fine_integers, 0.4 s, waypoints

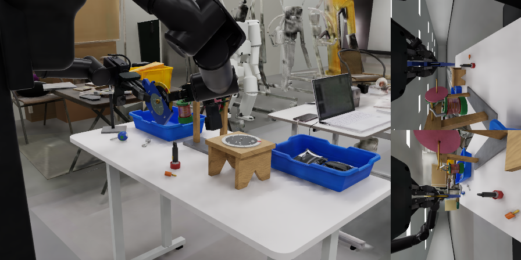R 367 -31 252, -1 96 -29, -100 -1 0, 4. L 365 89 235, 1 -95 -31, 100 1 0, 12. Camera -436 -1059 540, 64 71 -30, 75 -67 -1
36682,-3098,25232,-14334,14175,10594,450,36502,8917,23505,14246,14422,-10401,1214

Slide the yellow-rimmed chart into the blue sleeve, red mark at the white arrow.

36645,-2810,24913,-14334,14164,10617,0,36502,8930,23498,14249,14432,-10407,0
